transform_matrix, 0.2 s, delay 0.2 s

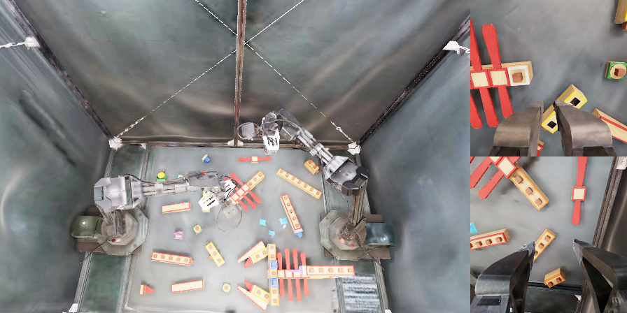R 307 -122 221, -12 8 -99, 99 7 -11, 40. L 108 68 113, -4 -3 -100, -64 77 0, 11. Camera -220 17 1235, 43 -1 -90, 2 -100 2
right matrix: -0.059 0.991 -0.116 0.307 0.995 0.068 0.077 -0.122 0.084 -0.111 -0.990 0.221; gripper: 0.040
left matrix: -0.769 -0.638 -0.036 0.108 -0.637 0.770 -0.035 0.068 0.050 -0.004 -0.999 0.113; gripper: 0.011

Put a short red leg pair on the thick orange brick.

right matrix: -0.056 0.998 -0.031 0.331 0.998 0.057 0.023 -0.091 0.025 -0.030 -0.999 0.176
left matrix: -0.772 -0.634 -0.041 0.107 -0.633 0.774 -0.032 0.070 0.052 0.001 -0.999 0.108
